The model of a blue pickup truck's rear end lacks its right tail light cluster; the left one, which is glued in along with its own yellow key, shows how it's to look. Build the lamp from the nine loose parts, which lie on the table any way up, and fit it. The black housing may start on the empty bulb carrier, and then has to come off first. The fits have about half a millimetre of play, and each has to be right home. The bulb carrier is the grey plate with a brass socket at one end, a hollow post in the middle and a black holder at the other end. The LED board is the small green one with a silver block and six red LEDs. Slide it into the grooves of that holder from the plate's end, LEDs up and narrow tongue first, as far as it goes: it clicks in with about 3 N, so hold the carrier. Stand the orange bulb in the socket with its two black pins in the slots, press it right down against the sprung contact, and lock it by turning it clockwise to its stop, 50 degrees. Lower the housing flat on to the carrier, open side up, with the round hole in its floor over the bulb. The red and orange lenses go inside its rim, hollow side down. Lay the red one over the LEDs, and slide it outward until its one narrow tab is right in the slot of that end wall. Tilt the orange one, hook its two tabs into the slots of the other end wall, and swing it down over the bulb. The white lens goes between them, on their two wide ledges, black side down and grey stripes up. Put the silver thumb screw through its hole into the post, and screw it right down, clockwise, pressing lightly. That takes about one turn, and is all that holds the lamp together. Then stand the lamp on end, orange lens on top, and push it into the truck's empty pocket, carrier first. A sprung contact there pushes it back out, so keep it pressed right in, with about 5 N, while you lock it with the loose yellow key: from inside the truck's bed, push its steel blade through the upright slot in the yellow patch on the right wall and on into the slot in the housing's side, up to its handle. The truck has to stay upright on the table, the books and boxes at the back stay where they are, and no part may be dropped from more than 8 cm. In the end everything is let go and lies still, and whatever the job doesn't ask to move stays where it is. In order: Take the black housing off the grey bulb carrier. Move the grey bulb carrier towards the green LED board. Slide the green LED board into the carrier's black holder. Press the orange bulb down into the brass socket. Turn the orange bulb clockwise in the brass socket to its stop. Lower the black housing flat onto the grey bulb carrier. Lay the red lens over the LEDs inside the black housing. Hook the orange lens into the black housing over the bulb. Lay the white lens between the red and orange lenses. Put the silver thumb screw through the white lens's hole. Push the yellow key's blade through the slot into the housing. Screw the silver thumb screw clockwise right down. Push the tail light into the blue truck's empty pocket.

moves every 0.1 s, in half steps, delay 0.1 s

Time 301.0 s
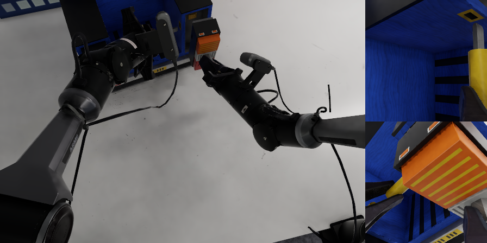C567 R519642350446520582565572525020 L490634360526561575525570434016

R491502514
R496498518
R500496518
R501496515
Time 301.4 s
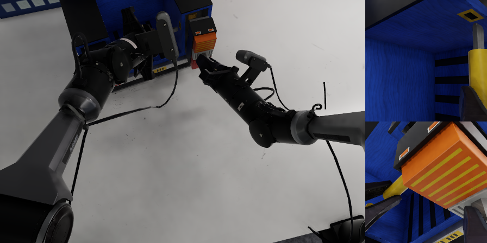C567 R518642352446520582565572525020 L490634360526561575525570434016

R502496509
R501498504
hold
hold
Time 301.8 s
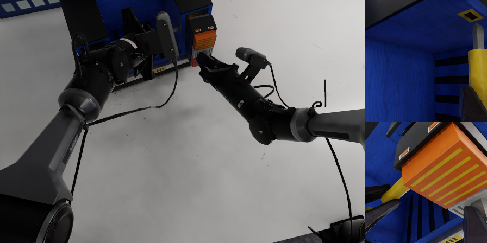C567 R518642353446520582565571525020 L490634360526561575525570434016

R502496502
R502496502
hold
R503488495504502501490
R505480485505502505490
R507482479505502505490
R510484475505502505490
R508490475503500503490
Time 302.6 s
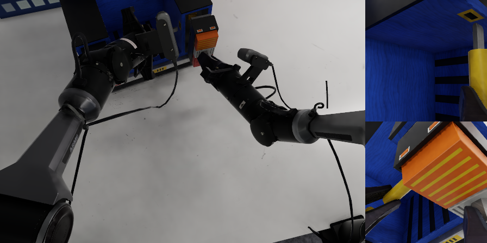C567 R519641351447519583565571526020 L490634360526561575525570434016

R508498475500500500490
R508500475
R508502475
R506500481
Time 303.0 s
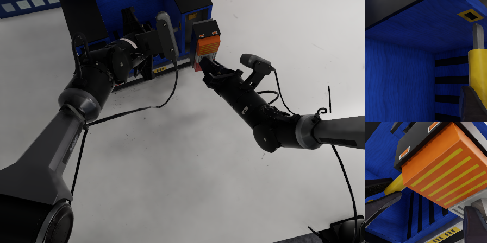C567 R520642348447520582566571525020 L490634360526561575525570434016

R504494493
R499490504
R499490504
R498490508
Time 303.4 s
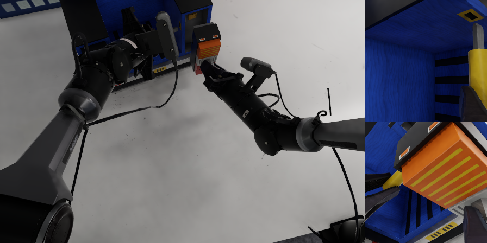C567 R520642348446520582566571525020 L490634360526561575525570434016

R495492511
R497494512
R498498508
R500504502
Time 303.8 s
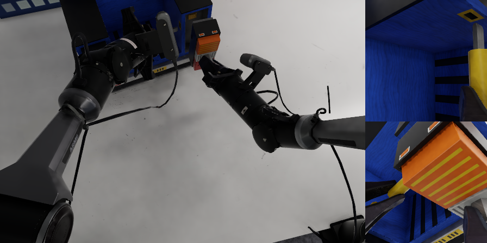C567 R519641349447518583565572526020 L490634360526561575525570434016

R500504500
R500504500
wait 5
R497502503500500498490
R496504507
R493504511
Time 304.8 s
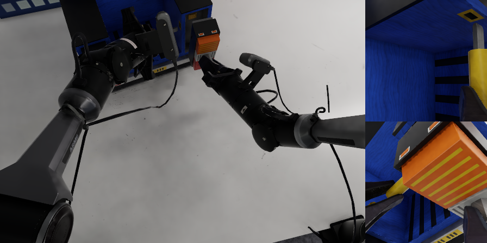C567 R519642350447519582565571526020 L490634360526561575525570434016

R493502511
R495500511
R497498514
R497498514
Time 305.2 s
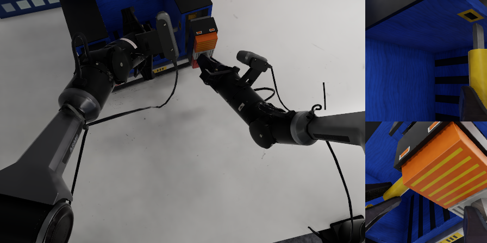C567 R518642352447519583565571526020 L490634360526561575525570434016

R497498514
R498498508
R499498504
hold
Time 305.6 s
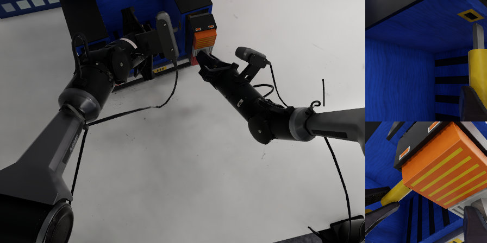C567 R518642354447519583566571526020 L490634360526561575525570434016

hold
R494500499500500498490
R489500495
R485502493
R485502493
R487506493
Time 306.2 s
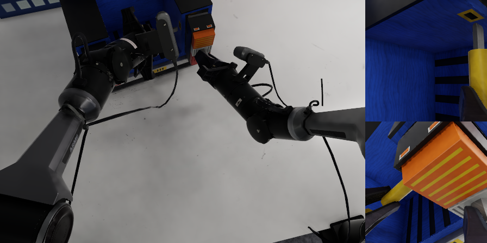C567 R517642354447519583566570526019 L490634360526561575525570434016

R489506493
R489506495
R490504498
R491504502498496498490
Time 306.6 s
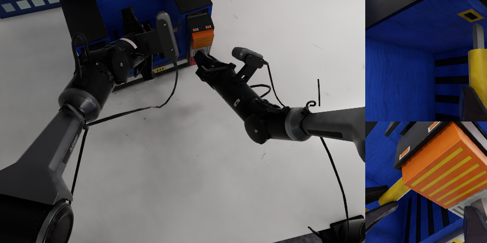C567 R517643354448520583566570525019 L490634360526561575525570434016

R493502505
R495502505497494497490
R497502505495492497490
R496502507493490496490
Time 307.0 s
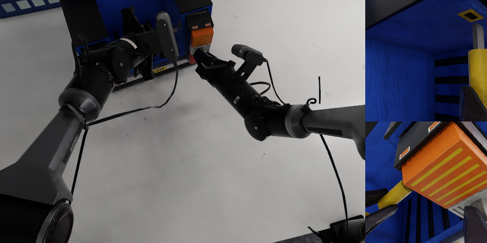C567 R517643356447520582566571526019 L490634360526561575525570434016

R498500508491490496490
R498500510491490496490
R498500510491490496490
R497498512493492496490
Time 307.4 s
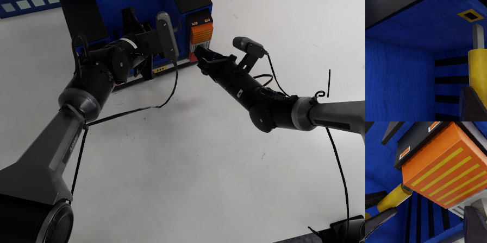C567 R517642358443524578566571526019 L490634360526561575525570434016

R498498510493492496490
R498496510493494496490
R497496512493494496490
R498496510495496497490
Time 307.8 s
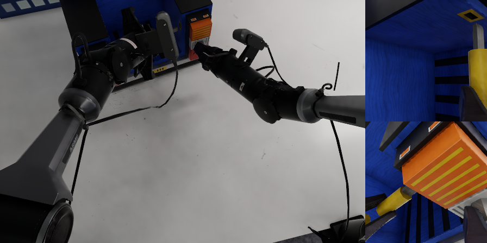C567 R517642359440528575566571526019 L490634360526561575525570434016

R500500500500500500490
R500500500500500500490
hold
hold
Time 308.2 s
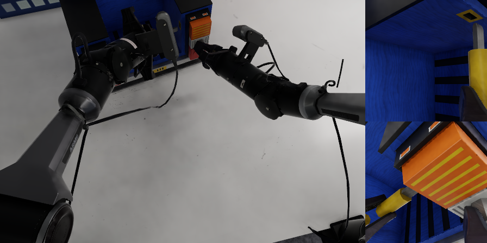C567 R516641360440529574566570526019 L490634360526561575525570434016

hold
R500500502
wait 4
L490498500
L480496498
L480496498
L482498498498496498490
L484500498
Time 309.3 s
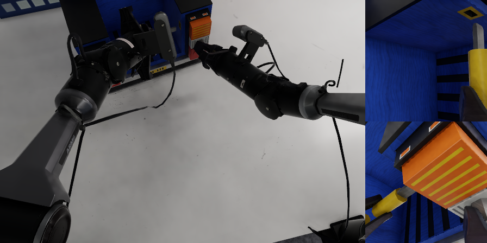C567 R516641360440529574566570526019 L489634360526561575524571434016

L494500501
L501502504
L507502504
L509500506
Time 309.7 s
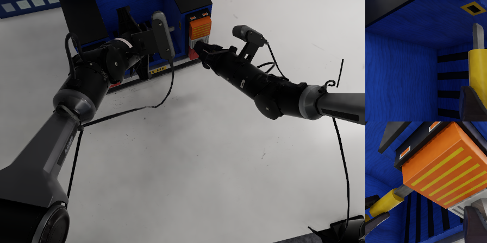C567 R516641360440529574566570526019 L488633360525561575525571434016

L515502507
L517506506
L513510505
L508514502
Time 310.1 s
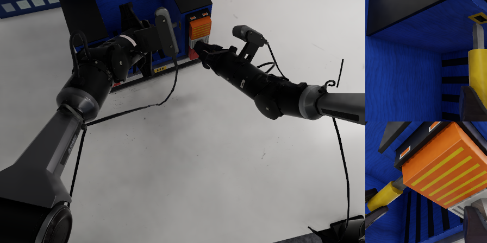C567 R517641360440529574566570526019 L490632361525560576526572435016

L503514503
L502512502
L502512500
L502512500
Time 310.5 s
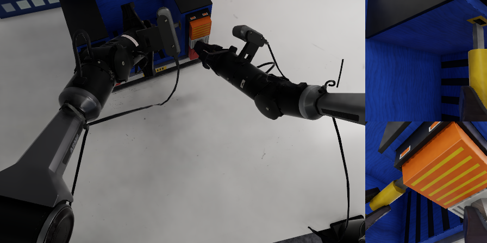C567 R517641360440529574566570526019 L491632361525560576526572435016

L500510500
L500506500
hold
hold
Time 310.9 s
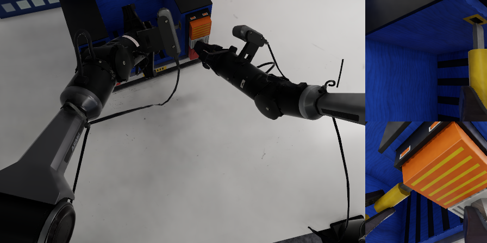C567 R517641360440529574566570526019 L491633361525561575526570434016

hold
L502500502
L503500503
L505500503
L507500504
L510500502
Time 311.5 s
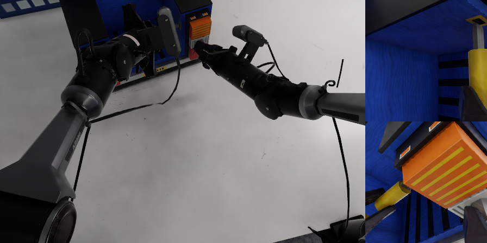C567 R517641360440529574566570526019 L491633362525561575526570434016

L510500502
L512500503
L512500503
L514498503
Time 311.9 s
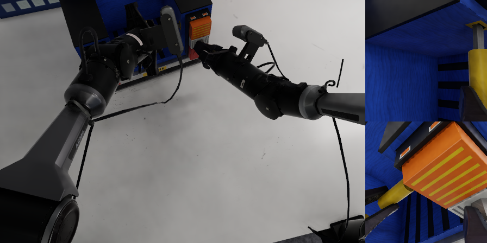C567 R517641360440529574566570526019 L492633362525561575526570434016

L515498505
L515498505
L515496505
L515498505
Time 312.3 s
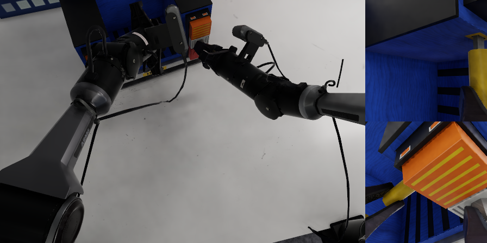C567 R517641360440529574566570526019 L495634363525562575526570434016

L515498505
L515496507
L515496507
L511498505
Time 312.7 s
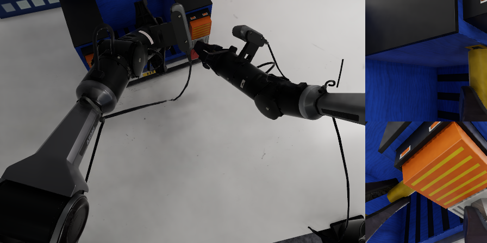C567 R517641360440529574566570526019 L497634364525562574525570433016

L505498503
L505498503
L505498503
L505498503
